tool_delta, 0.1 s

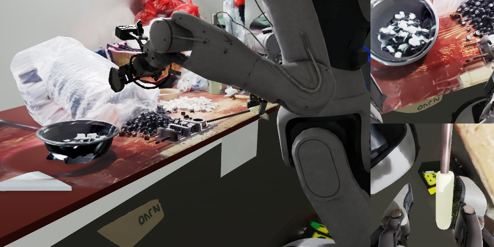R 265 414 1502, -13 98 -12, -35 7 93, 49. L -142 231 1135, -49 57 66, 80 -1 60, 121. Camera 463, 0 29 96, 100 0 0

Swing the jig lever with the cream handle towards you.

R507464503505498507501
